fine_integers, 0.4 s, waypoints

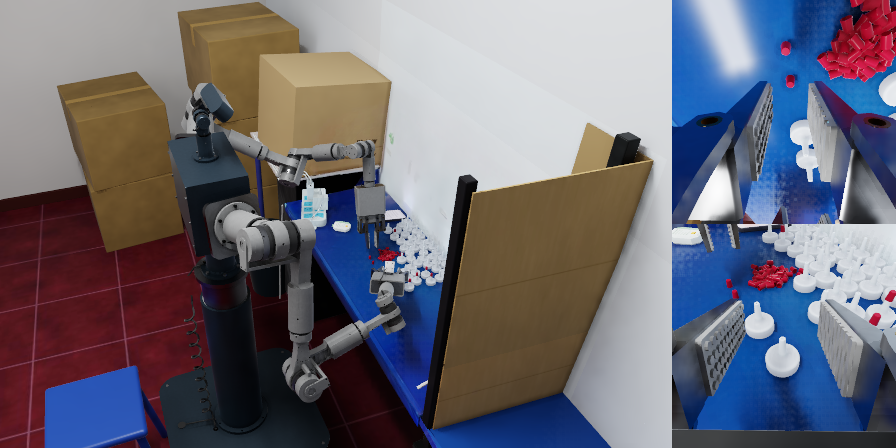R 451 -141 78, 47 78 -42, 86 -51 0, 44. L 466 26 71, -6 -30 -95, 98 -19 -1, 21. Camera -269 -1451 1275, 31 76 -56, 93 -38 0
45147,-14059,7839,-19790,-11256,-12668,4389,46647,2624,7069,22495,18662,-3617,2073

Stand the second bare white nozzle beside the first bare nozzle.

44674,-14716,8606,-19854,-11259,-12589,4524,46784,3240,7943,22492,18709,-3555,2286
